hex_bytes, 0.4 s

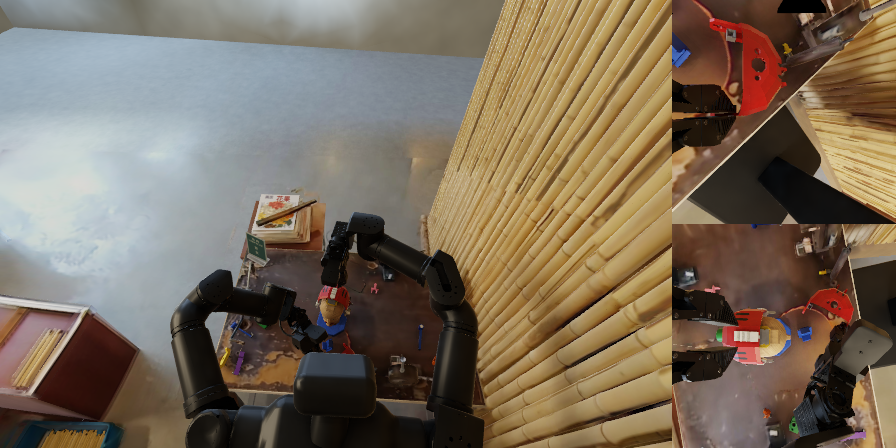R 16 983 588, 0 100 0, -97 0 26, 28. L -19 1203 364, 42 80 -44, -68 -4 -73, 4. Camera 1261, 2 75 66, 100 -2 0

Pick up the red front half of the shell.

8008008008008008009E290E76869E8CB88E7F7FFF
